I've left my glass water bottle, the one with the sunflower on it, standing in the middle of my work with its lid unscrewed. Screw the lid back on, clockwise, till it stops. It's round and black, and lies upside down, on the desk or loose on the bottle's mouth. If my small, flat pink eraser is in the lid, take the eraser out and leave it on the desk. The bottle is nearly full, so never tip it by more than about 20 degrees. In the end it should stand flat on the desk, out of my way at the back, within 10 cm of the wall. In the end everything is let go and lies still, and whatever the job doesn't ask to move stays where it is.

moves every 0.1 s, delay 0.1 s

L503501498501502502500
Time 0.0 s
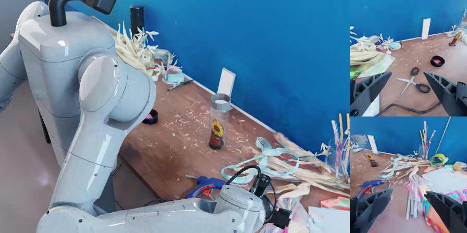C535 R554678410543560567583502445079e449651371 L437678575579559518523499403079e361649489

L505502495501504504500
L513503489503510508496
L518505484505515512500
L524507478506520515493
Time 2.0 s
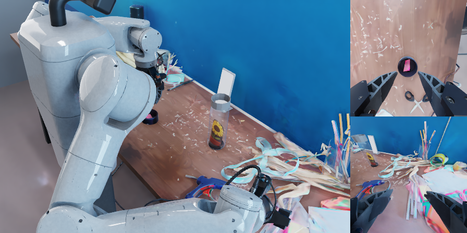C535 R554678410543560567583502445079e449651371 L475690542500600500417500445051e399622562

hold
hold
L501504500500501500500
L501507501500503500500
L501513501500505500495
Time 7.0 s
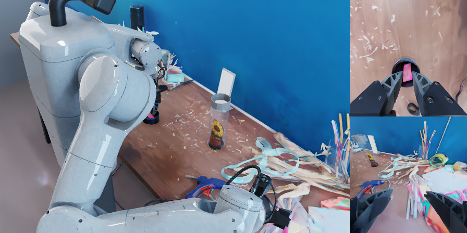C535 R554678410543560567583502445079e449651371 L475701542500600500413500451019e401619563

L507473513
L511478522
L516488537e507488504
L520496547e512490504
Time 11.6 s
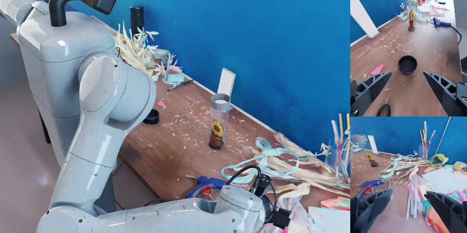C535 R554678410543560567583502445079e449651371 L468693547561571465450500413078e368597552

L501498501
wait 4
L502502499
L504504498
L510511495
L513516493
L515520489
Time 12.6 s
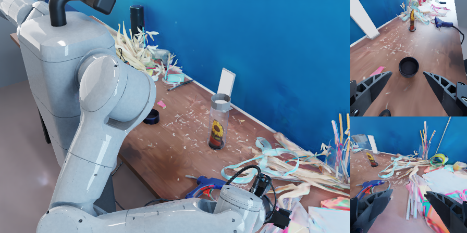C535 R554678410543560567583502445079e449651371 L471695546562570465451500413078e370599553

L516521489
L513518490
L510514493
L506510496
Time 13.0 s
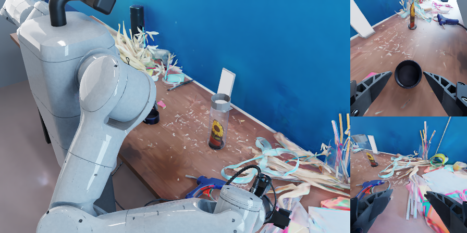C535 R554678410543560567583502445079e449651371 L477702542562570465450500413078e375605556

L503506497
L500504499500500500493
L500502499500500500493
L500502499500500500486
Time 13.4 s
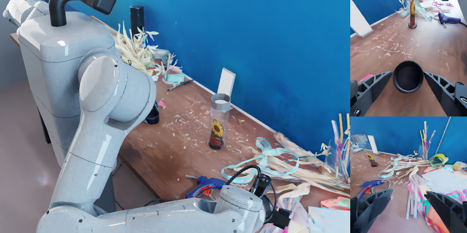C535 R554678410543560567583502445079e449651371 L478703541562570465450500413073e377607557

L500501499500500500486
L500501499500500500486
L500501499500500500493
L500501499500500500493
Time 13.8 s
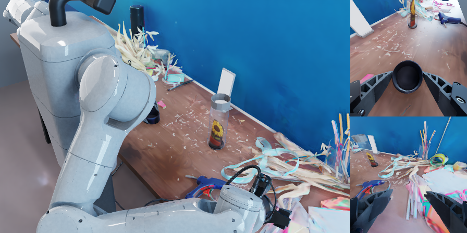C535 R554678410543560567583502445079e449651371 L478704541562570465451500413068e377607557

L499501499500500501493
hold
hold
hold
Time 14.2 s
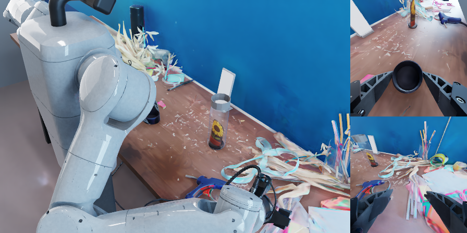C535 R554678410543560567583502445079e449651371 L478704541562570465451500413068e377607557

R500498504501499500500 L499497500
R499496508502498500500 L499493500
R498491519503495499500 L501480500498499500490
R497487527505493499500 L504469501497498500490
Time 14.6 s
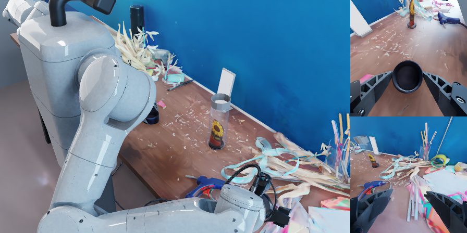C535 R553677412542559569584503446079e450651370 L478702540561571464451499413068e376606557

R496481538507491499500e510498493 L509456500493496500490
R495478544508489499500e514498492 L512448497488495501490
R493479546508488499500 L516443497483493501490
R494477548509488498500 L519441496479491501490
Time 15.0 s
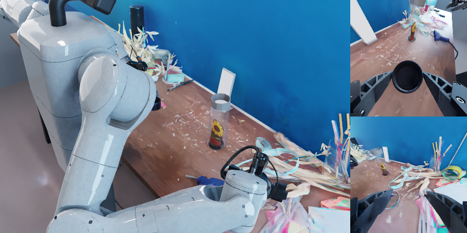C535 R551668429531550581591507460079e456652369 L482682538562565456459479411068e373601555

R495476549509488498500 L520440496478491502490
R495475548509488498500e526505500 L520440495478491502490
R494475548509487498500e528505500 L522442495479491502490
R494477548508487498500 L522445494479491502490
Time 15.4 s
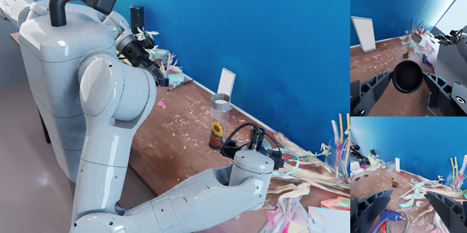C535 R549659447519539590596509475079e464655370 L488661535566552446471451418068e373600555

R495476548509488498500 L529454490478491502490
R495476548509489499500 L534464487477491502490
R495476547509489499500 L540475482476491503490
R495475547509488498500 L544482481475491503490
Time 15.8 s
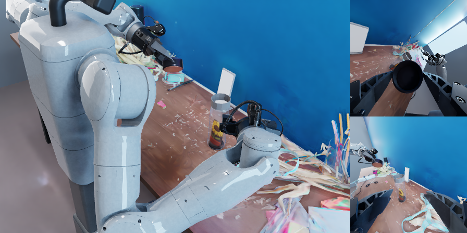C535 R546650466504527596599510493079e476658375 L501644530572534440485424437068e378604558

R496475547509488498500 L546485478475491503490e530533509
R496475548509488498500 L547488479475490504490e530537505
R495475547509488498500 L547486479474490503490
R495475546509488498500 L547486479475490503490
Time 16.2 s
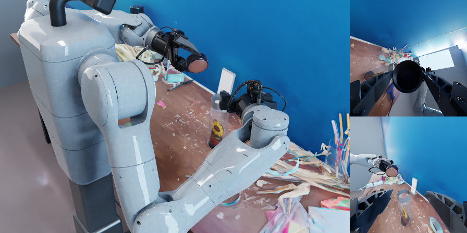C535 R544641485488515598599508511079e490661384 L521638522580516442496405469068e390616561

R496479539508490499500 L541488481478491503490
R496482533507492499500 L535490483481493502490
R497488522505495499500 L524493490487495501490
R498492514503496500500 L515496494492497501490
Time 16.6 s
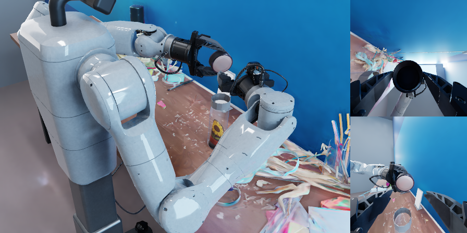C535 R542633500476505597597504524079e500661394 L537633514586502449502400499068e402626561

R499496506 L507498500497498501490
R500498502 L502499500
L501499501e499504498
L500498501e499504498
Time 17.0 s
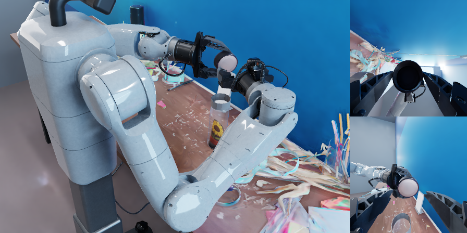C535 R542632502473504596596504527079e502661397 L540633513587501451503400504068e405628561

L500497501
L500498501
hold
hold
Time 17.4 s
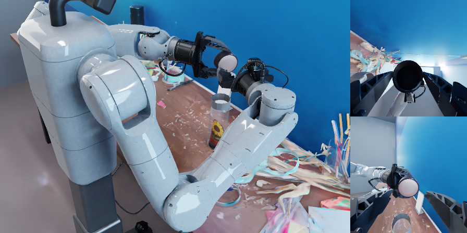C535 R542632502473504596596504527079e502661397 L540633513587500451503400504068e405629560

hold
hold
hold
R498500503
R497501506
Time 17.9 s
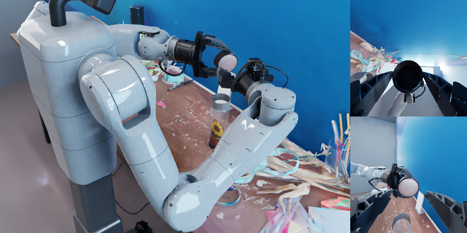C535 R541632502473503596596504527079e502661398 L540632513587500451503400504068e405629560

R496501512
R495501517
R493501521
R493502523
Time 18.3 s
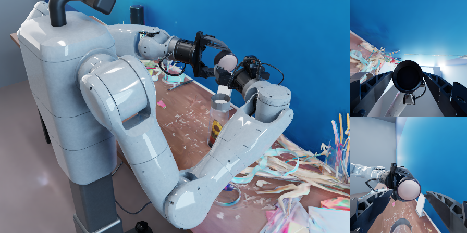C535 R539633508473503596596504527079e502662400 L540632513587500451503400504068e405629560

R494502519
R496501515
R499501509
R500500504
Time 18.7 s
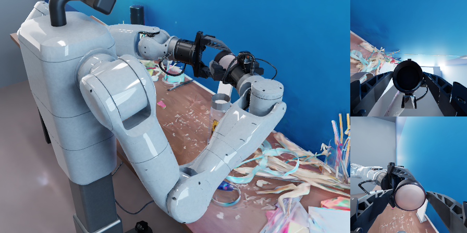C535 R537633515472503596596504528079e502663405 L540632513587500451503400504068e405629560

R501501501499501499460
R501501501499501499460
R500500500500500500460
R500500500500500500460
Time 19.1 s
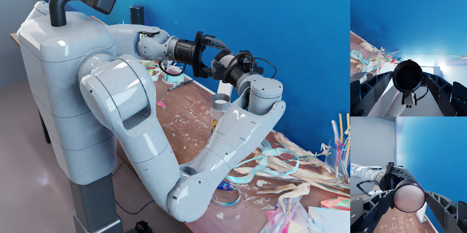C535 R537633515473504596596504527067e502663405 L540633513587500451503400504068e405629560

R500500500500500500460
hold
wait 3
L500500500499500500514
L500500500499500500511
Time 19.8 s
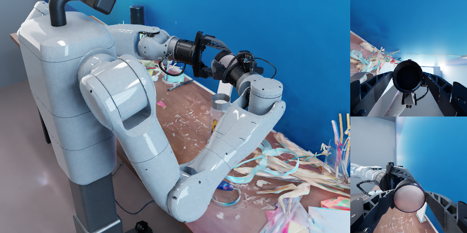C535 R537633515473504596596504527067e502663405 L540633513587500451503400504069e405629560

L500499500500500500508
hold
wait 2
L496500502
L492500505
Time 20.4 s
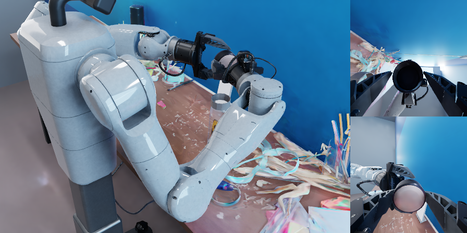C535 R537633515473504596596504527067e502662405 L540633513587500451503400504078e404629560

R500501500498498498490 L482501511
R499501499496496496490 L473501515501500500500
R500503498492490490490 L472507513507499498500
R500504497488484486490 L474512509511499497500
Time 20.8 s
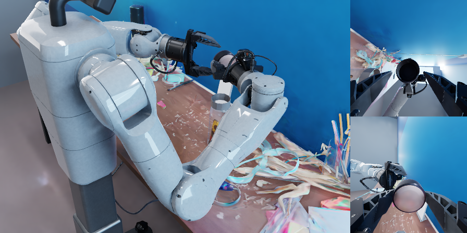C535 R536634515467509594594501533067e507660405 L532633518587501451502400501078e397624561

R503503496485480482490 L482520500518499496500
R502502496484478479490 L489525495524499495500
R503501496483478478490e551442511 L492526489525499494500
R503501496483478479490e546435513 L493528489526498493500e494506496
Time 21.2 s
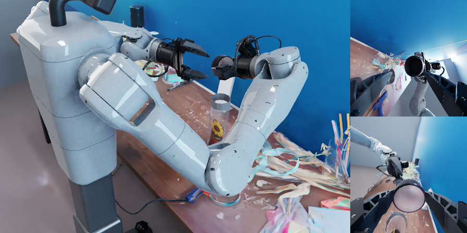C535 R534636513447539575578488561067e526643408 L525641519589509455495404471078e390621560

R504502495482478478490 L493529487526499494500e495508495
R503501495483477478490 L494528488526499494500
R505502494483477478490 L494526487527499493500
R508503493482478477490e509399528 L493528486526499494500
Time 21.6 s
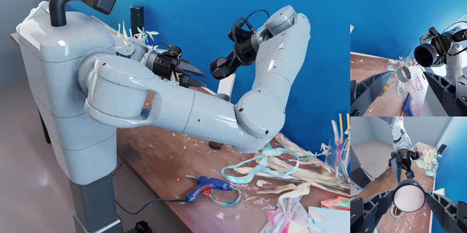C535 R533638511441569543548487587067e540614415 L523652515591517463487426434078e388623559

R507503493484477476490e496407535 L493528486526499494500
R508503492486475476490e485418538 L493528487526499493500
R508503493493473479490 L493529486525499494500
R506505494499471483490 L493530486525498494500
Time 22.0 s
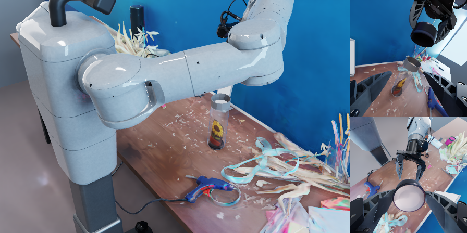C535 R533641509456589509510495599067e540582427 L521664511594521474483462409078e388627557

R502508495503469486490 L494526486523499494500e501520490
R499508495505468488490 L494524487520499496500e501519490
R497508496505468490490 L496518493513499498500
R497508496505468490490e496488497 L497512494507500499500
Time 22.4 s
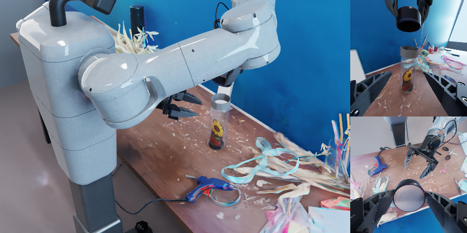C535 R535644506475597497463493593067e537576430 L519673507596521483483495402078e389633554

R497508496506468489490e497486493 L498506498504499499500
R499508494505468488490 L499503498
R497507494504471491490 L500501498
R495506496504474493490
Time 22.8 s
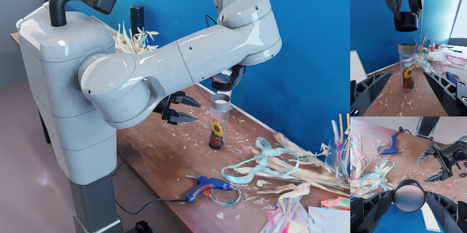C535 R535648505493600497424497564067e537573428 L518675507597520484484501401078e390634554

R496505498503482496490
R496504498502490498490e499495494
R498502499501495499490e498492497
R500499498
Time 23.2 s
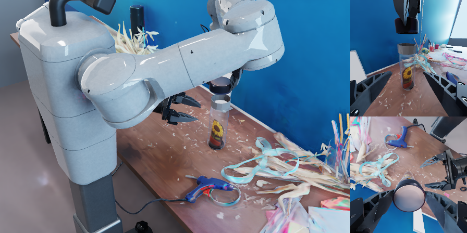C535 R534649504499600500411500545067e537574425 L518675506597520484484501401078e390635554

hold
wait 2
R499501500 L503501500
R500502500501499501490 L507502500
R500504500502496503490 L517504499
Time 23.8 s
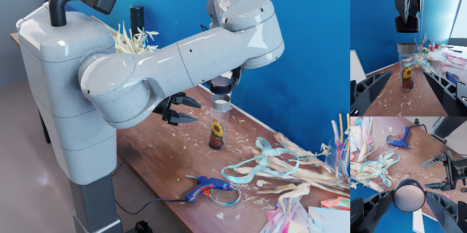C535 R534649504500600500410500544067e538575425 L519675506597521484484500401078e391636553

R499506500502495505490 L525505498
R496508501502498504490 L529504498
R492508502503499505490 L518502500
R498502500e502511498 L506499501
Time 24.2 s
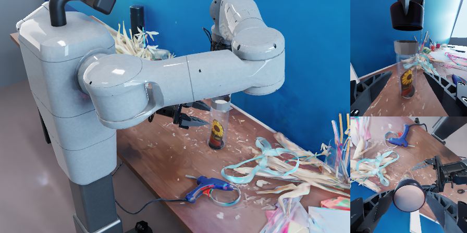C535 R533651504497600502408496540067e541587423 L528678505597521484484500401078e397641552

hold
hold
hold
hold
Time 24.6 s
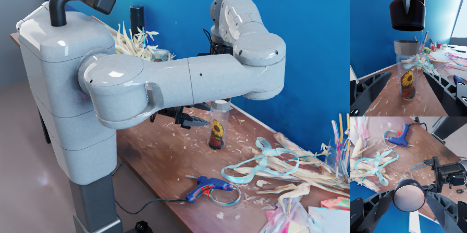C535 R533651504496600503408495540067e542589422 L529678505597521484484501401078e398642551

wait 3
R501501500500501501490 L503500500
R501502500500503501490 L505501499
R501503501501505502490 L510502498
R501504501501506504490e499489497 L513503498
R502504500501507504490e498485497 L514502498
R506502499500508502490 L513502498
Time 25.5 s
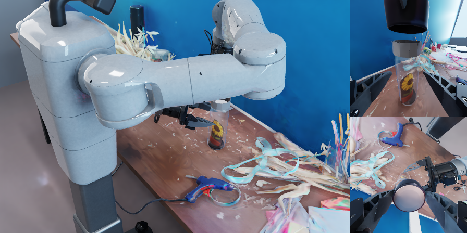C535 R532653504491600505411490545067e542589422 L533678505597520484484501401078e401644551

R504502500501506502490 L509502499
R502502500501504502490 L505501499
R501502500e498489500 L503501500500500500460
Re498488501 L501500500499500500460
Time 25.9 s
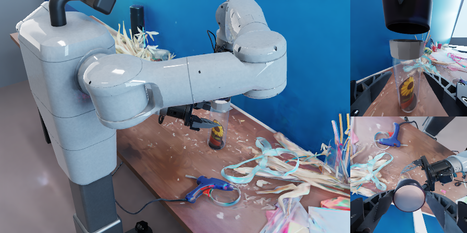C535 R533654504488599506415487551067e542587420 L536679504597520484484501401071e404645550

R504499499 L500500500500500500460
L500500500500500500460
L500500500500500500460
L500500500500500500460
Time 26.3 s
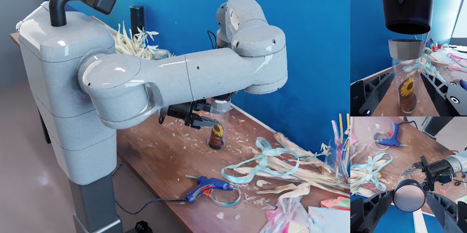C535 R533654504489599506416487552067e541584420 L536679504597521484484500401059e404645550

hold
hold
hold
hold
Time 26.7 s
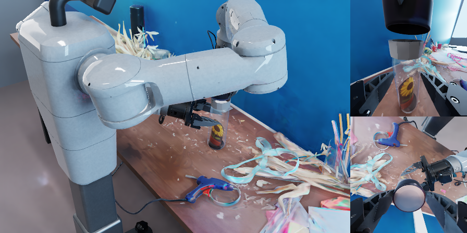C535 R533654504489599506416487552067e541584420 L536679504597521484484500401059e404645550

R501501500
R502502500
R503503500
R503504500e498492502
R502504500e498490502
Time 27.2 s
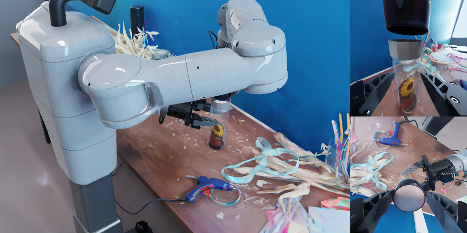C535 R534655504489599507416487552067e541584420 L536679504597521484484500401059e404645550

R504502499
R503502500
R502503500
R500504500
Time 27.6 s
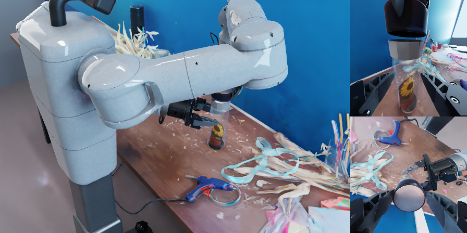C535 R535656504489599507415487552067e541582421 L536679504597521484484500401059e404645550

R499504500
R498503501
R497503501
R497502501
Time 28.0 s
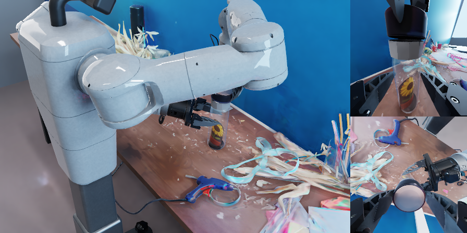C535 R535657504489599506416488552067e541583421 L536679504597521484484500401059e404645550

R497502501498500497490e498492506
R497502501497500495490e496489510
R498502501496499494490
R498503500496499494490
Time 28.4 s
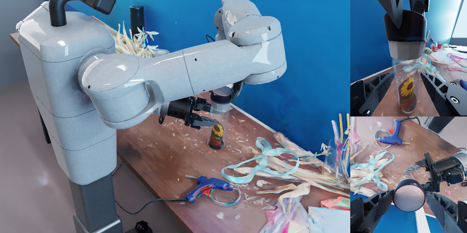C535 R535658505494600503415493553067e540581424 L536679504597521484484500401059e404645550

R498503500497500496490
R499503500
R499504500499500499490
R499503500e498494503
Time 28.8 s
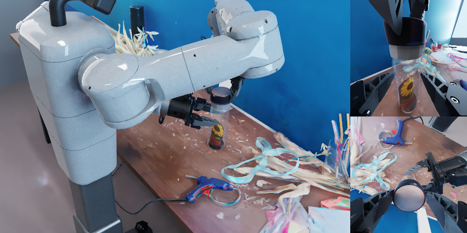C535 R535659505499600500415499552067e539579426 L536679504597521484484500401059e404645550

R499503500e498494502
R499503500
R499504500
R499503500
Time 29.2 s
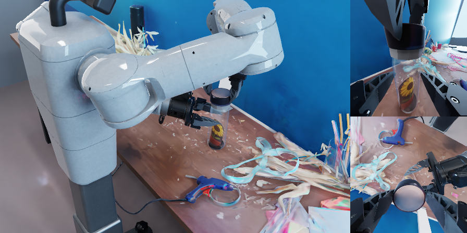C535 R535660505500600499415500552067e538578427 L536679504597521484484500401059e404645550

R499504500
R499505500
R499503500
R499503500
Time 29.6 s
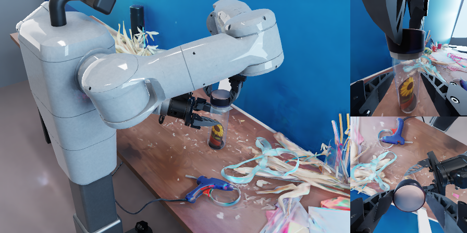C535 R535661505500600499415500552067e539579427 L536679504597521484484500401059e404645550

R499504500
R499504500
R499504500
R499505500
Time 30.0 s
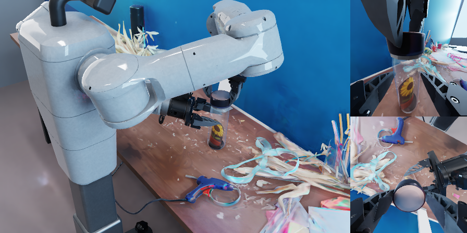C535 R535662505500600499415500552067e539579427 L536679504597521484484500401059e404645550

R499505500
R500500500
hold
hold
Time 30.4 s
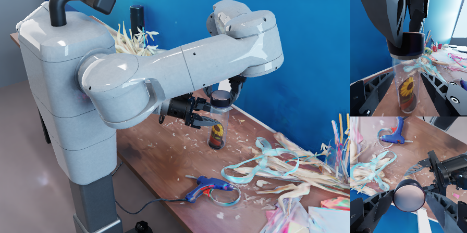C535 R535662505500600500415500552067e539579428 L536679505597521485484500401059e404645550

hold
hold
R500501500500511499490
R500501500500523499490
R500501500500526500490
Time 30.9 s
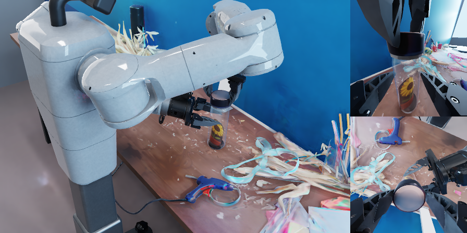C535 R535662505500600500422500562067e539579428 L536679505597521485484500401059e404645550

R500502500500526500490
R501502500500526500490
R500502500500526500490
R500502500499527500490
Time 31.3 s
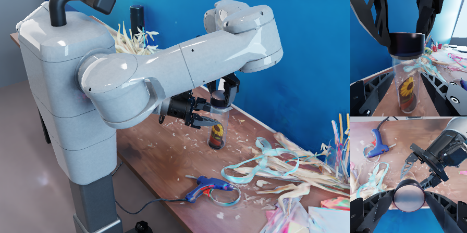C535 R535662505500600500452500588067e538577429 L536679505597521485484500401059e404645550

R501502500499526500490
R501503500500526500490
R500503500500527499490
R500502500500526499490
